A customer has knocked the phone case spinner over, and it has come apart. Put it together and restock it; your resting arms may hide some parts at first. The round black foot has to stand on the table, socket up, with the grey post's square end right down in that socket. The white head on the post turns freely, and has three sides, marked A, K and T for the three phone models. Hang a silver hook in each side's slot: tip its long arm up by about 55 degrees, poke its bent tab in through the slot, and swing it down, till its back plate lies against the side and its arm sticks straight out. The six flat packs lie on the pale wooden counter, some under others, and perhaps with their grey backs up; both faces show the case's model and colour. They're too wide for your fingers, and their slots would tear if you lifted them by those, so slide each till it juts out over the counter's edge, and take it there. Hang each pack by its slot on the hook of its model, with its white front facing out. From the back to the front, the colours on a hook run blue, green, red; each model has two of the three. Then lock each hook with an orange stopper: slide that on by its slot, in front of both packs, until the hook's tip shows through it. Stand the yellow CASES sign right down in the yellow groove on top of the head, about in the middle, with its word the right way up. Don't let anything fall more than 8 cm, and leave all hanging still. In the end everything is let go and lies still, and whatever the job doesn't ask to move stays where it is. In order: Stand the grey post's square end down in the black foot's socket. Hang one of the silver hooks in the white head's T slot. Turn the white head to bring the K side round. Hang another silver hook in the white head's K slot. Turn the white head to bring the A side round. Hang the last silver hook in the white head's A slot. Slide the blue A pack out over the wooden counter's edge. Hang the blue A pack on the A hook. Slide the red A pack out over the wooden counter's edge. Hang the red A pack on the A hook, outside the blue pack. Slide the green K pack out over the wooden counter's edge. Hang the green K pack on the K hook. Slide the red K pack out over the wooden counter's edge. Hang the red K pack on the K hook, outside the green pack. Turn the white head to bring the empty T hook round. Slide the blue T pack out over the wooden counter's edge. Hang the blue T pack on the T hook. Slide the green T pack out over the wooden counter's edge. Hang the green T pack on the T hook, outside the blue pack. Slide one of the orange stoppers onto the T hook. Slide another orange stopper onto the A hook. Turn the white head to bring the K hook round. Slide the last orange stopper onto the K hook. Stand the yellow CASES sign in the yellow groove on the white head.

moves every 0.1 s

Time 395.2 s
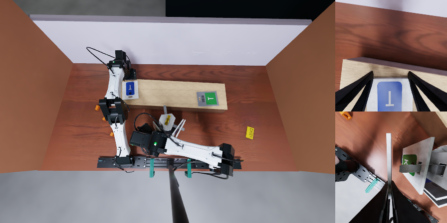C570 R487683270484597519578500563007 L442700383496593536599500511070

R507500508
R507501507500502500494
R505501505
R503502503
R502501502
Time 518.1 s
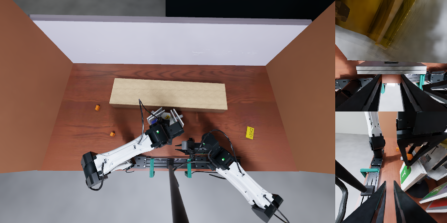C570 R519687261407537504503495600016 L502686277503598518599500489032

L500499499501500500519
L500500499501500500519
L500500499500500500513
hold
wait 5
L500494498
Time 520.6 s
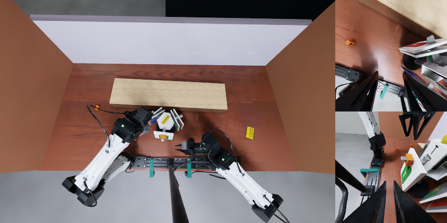C570 R519687261407537504503495600016 L470679289492596527592496540049

L463525510501486504500
L464524507501487504500
L464525504501487504500
L462525502501486504500
L463525499500486504500
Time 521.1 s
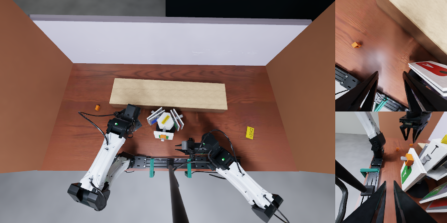C570 R519687261407537504503495600016 L456687294484595528580496559049

L462525496500486505500
L461526494500486505500
L463525492500487504500
L463525489499486504500
L463526485499486504500
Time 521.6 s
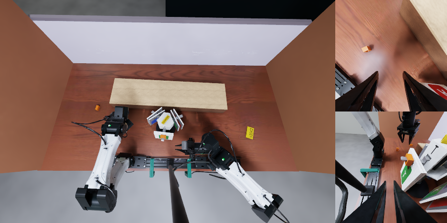C570 R519687261407537504503495600016 L441695294475593526565496576049

L465526484498487504500
L467525481498487505500
L471523480498488504500
L475521480498489504500
L479518482498491503500
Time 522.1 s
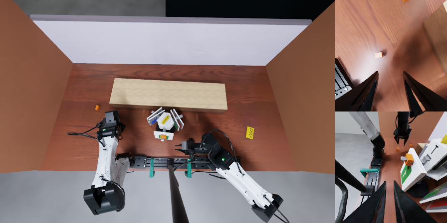C570 R519687261407537504503495600016 L428703290466592522549497587049

L487514486498495502500
L490513486497496502500
L491512487498497502500
L491513487498496502500
L492512487498496502500
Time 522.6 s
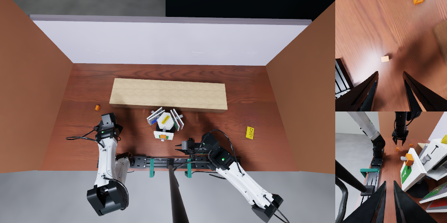C570 R519687261407537504503495600016 L424705287463591519543498590049

L493511488498497501500
L493511488498497501500
L493511488498497501500
L496511488497498501500
L498509490
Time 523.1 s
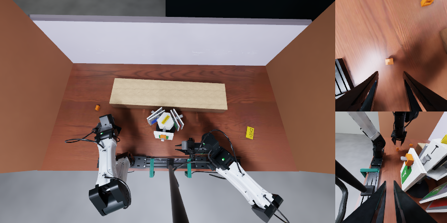C570 R519687261407537504503495600016 L421707285462591517539499592049

L499507492
L499507492
L500507493
L500507493
L500507493
L500507493
L500507493
L500507493
L500505494
L500503496
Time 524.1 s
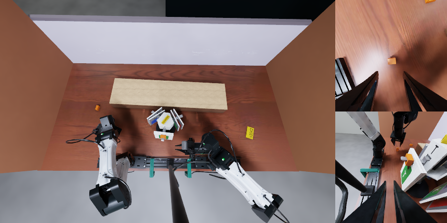C570 R519687261407537504503495600016 L421709284461591516539500592049

L500501498
hold
hold
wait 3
L497509500500496500489
L495518502499493500489
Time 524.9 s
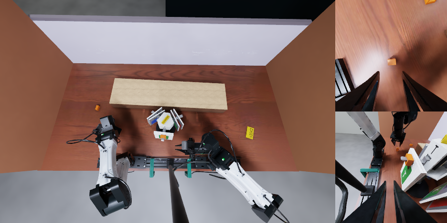C570 R519687261407537504503495600016 L420710284460590516538500593041

L493524502499491500494
L493524501499490499500
L494518500499492500500
L495515499499494500500
L496513499499495500500
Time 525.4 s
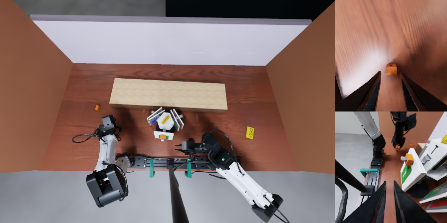C570 R519687261407537504503495600016 L417718286459590513531501595038

L496512499499496499500
L497509499499497499500
L498508499
L498509499
L498509499
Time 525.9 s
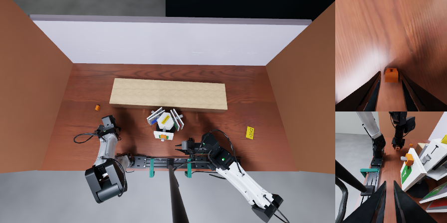C570 R519687261407537504503495600016 L416721286458590512528500596038

L500507498
L501504499
L501501500500501499500
L500500501
hold
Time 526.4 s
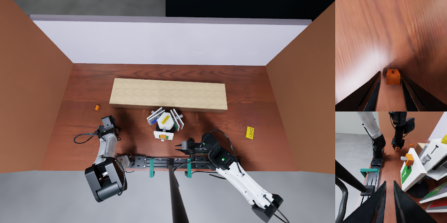C570 R519687261407537504503495600016 L415721286458590511528501596038

hold
L501500502
L501500502
L501500502
L501500502
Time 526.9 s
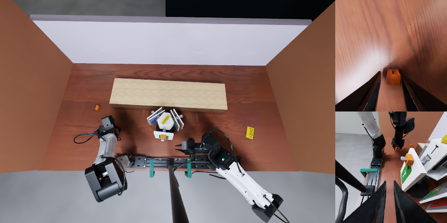C570 R519687261407537504503495600016 L415721286458590511528501596038

L501500502
L501499502
hold
hold
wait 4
L500499501501500501470
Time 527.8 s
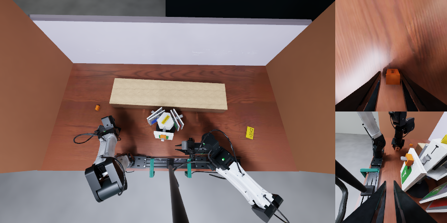C570 R519687261407537504503495600016 L415722286459590511528501596030

L500499501501500501470
L499499501501500501487
L499499500500500501488
L499499500500500501488
L499499500500500501488
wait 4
L499492500
L499485500
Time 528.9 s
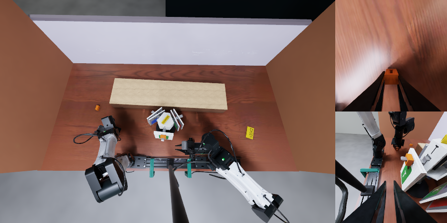C570 R519687261407537504503495600016 L416721285459591510528502596021

L500477505501503500490
L500471514504506500490
L505479521504514498490
L510488525504520496490
L515496526504525495490
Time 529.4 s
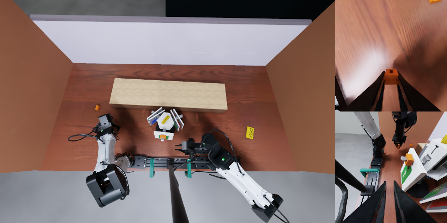C570 R519687261407537504503495600016 L417715289462591517539499592021

L516498530505528495490
L518498530505530495490
L520499528505530495490
L516500520503523496490
L516500518503521497490
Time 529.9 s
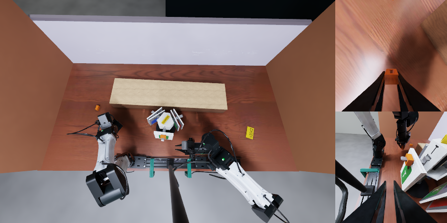C570 R519687261407537504503495600016 L421714298472590534564491576021

L515500517503520497490
L515500517503520497490
L513501512502515497490
L511500511503514498490
L511500511503513498490
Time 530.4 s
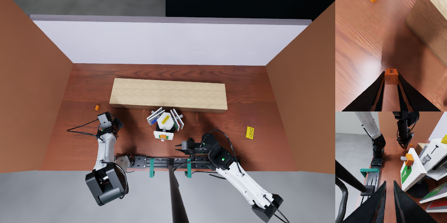C570 R519687261407537504503495600016 L424713303479589541576488564021

L511500511503513498490
L512501510502513498490
L512501510502513498490
L511502508502511498490
L509501506501508498490
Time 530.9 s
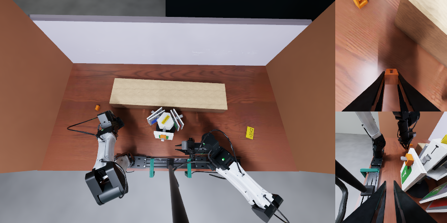C570 R519687261407537504503495600016 L426713306484587546583487554021

L508502504501506498490
L506502503500504498490
L506502502500504498490
L506503502500503498490
L506502502500503498490
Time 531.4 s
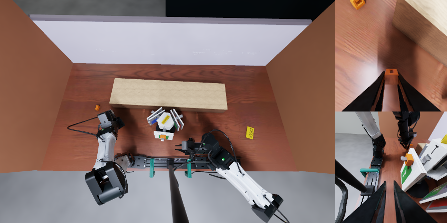C570 R519687261407537504503495600016 L426713306485587546584487552021

L505502502500503498490
L505502502500503498490
L505502502500503498490
L505502502500502498490
L505502502500502498490
L505502502500502498490
L504503501500502498490
L504502501500502498490
L504502501500502498490
L504502501
L504502501
L504502501
L503502501
L503501501
L502501501
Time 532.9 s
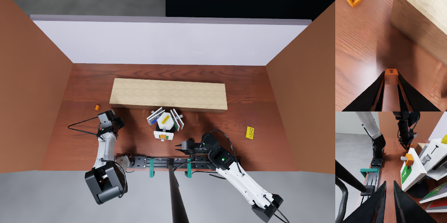C570 R519687261407537504503495600016 L427713306487588546585486551021

hold
hold
L506498507503509500490
L511497513506516501490
L516496516507522502490
L519497515507525502490
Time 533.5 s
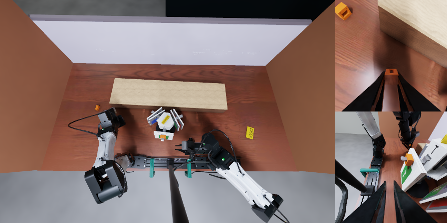C570 R519687261407537504503495600016 L430711311492583554591484537021

L520497513507527503490
L521497512508527503490
L522496511509527504490
L523496510509527504490
L523497508509527505490
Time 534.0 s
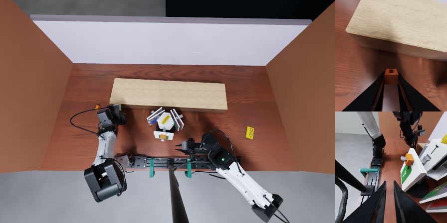C570 R519687261407537504503495600016 L435707318506575566599488505021

L523497508510527505490
L523496507510526506490
L524495505510526506490
L523494504511526506490
L523494504512525506490
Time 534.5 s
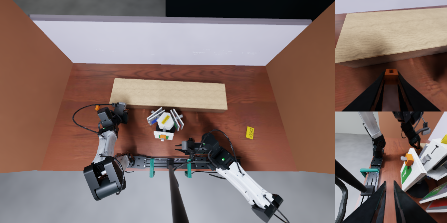C570 R519687261407537504503495600016 L442703323521565573596499473021

L523494503513525507490
L523494502513524507490
L523494500513524507490
L523493499513524507490
L523493498514524508490
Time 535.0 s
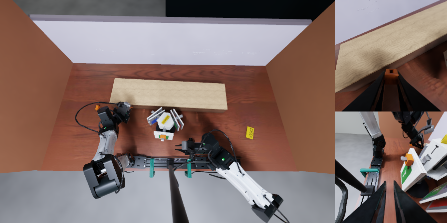C570 R519687261407537504503495600016 L448698326535554577584517449021

L523492498515523508490
L522492497515523508490
L522493495515522508490
L522492495516522508490
L522492494517521508490
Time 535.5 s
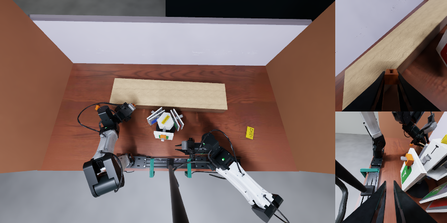C570 R519687261407537504503495600016 L454693327549542577565540436021

L521493492517521508490
L521493491516521507490
L520493490517520507490
L520492490518520508490
L520493488518519508490
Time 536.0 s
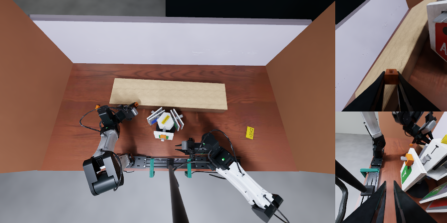C570 R519687261407537504503495600016 L460688326562530573544563436021

L520493487518519508490
L518493487518519507490
L518493486518519507490
L517493485519518507490
L517492485520518507490
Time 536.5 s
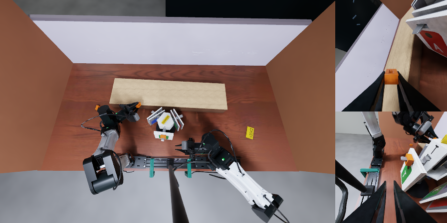C570 R519687261407537504503495600016 L465683324574520565523583449021

L517494484520517506490
L516495483520517506490
L515496481519517506490
L515496481519517506490
L514496482521516506490
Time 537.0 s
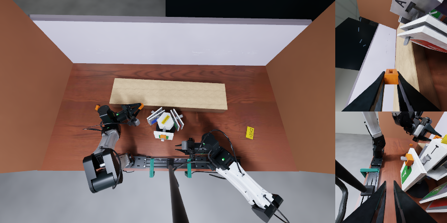C570 R519687261407537504503495600016 L470679320583511554505596473021

L514496483522515505490
L515505491519513505490
L516513498514510503490
L511515500507506501490
L509517501500502499490
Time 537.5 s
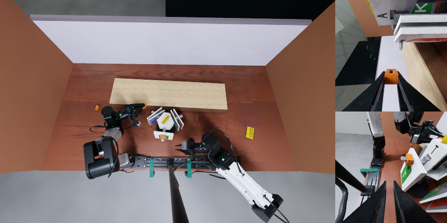C570 R519687261407537504503495600016 L475679320589503545494600505021

L508514502498501499490
L508514504497500498490
L505512504496498498490
L504511500494497498490
L505508497494497498490
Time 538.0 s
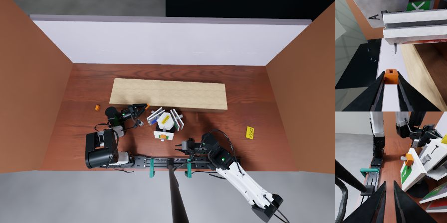C570 R519687261407537504503495600016 L478682321591502542494600508021

L505506496495498498490
L505504496496498498490
L505504495495498498490
L503504496495498498490
L501503498495497499490
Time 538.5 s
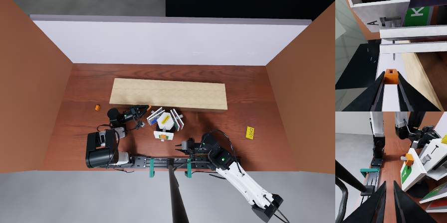C570 R519687261407537504503495600016 L480683319591502542495600507021

L499502499496497499490
L499501499497498499490
hold
L500501498
L499501498
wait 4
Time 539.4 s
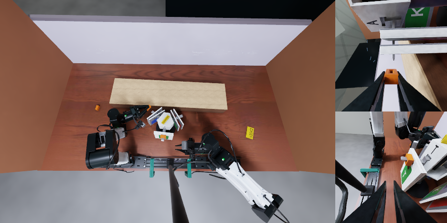C570 R519687261407537504503495600016 L480684319590502543495600505021

hold
hold
hold
hold
hold
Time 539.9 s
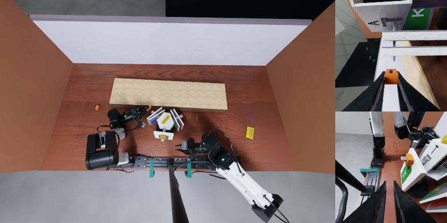C570 R519687261407537504503495600016 L480683319590502544496600504021

hold
L502501499
L504502497
L505502496499501500490
L507502495
L506501496
